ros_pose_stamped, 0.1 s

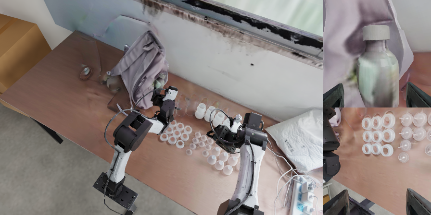R 369 -66 239, 13 62 -77, 4 -78 -62, 58. L 526 285 151, 75 66 -6, 56 -68 -48, 65. Camera -56 -54 1078, 45 26 -85, 50 -87 0
right_pose: {position: {x: 0.3686, y: -0.0663, z: 0.2390}, orientation: {x: -0.941, y: 0.002, z: -0.066, w: 0.331}}
right_gripper: {position: 0.0577}
left_pose: {position: {x: 0.5260, y: 0.2853, z: 0.1515}, orientation: {x: -0.724, y: -0.079, z: -0.561, w: 0.393}}
left_gripper: {position: 0.0652}

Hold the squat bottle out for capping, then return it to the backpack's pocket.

right_gripper: {position: 0.0582}
left_pose: {position: {x: 0.5192, y: 0.2745, z: 0.1677}, orientation: {x: -0.718, y: -0.085, z: -0.570, w: 0.389}}
left_gripper: {position: 0.0655}
